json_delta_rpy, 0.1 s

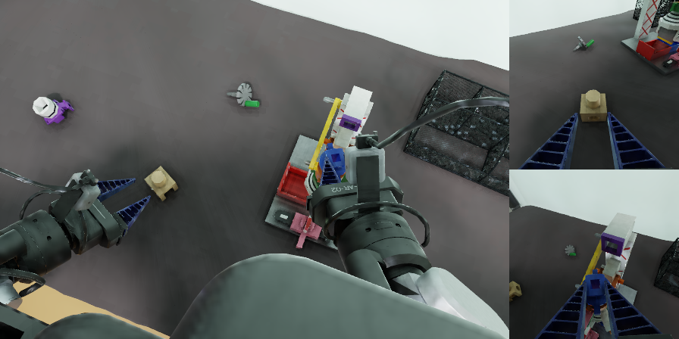R 389 0 209, 74 46 -49, 51 -86 -3, 26. L 273 297 64, 81 -41 -43, -45 -89 0, 41. Camera 114 21 892, 30 12 -95, 36 -93 0

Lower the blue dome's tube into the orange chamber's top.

{"right": {"position": {"x": 0.0, "y": 0.5, "z": -1.2}, "grip": 0.15}, "left": {"grip": 0.39}}
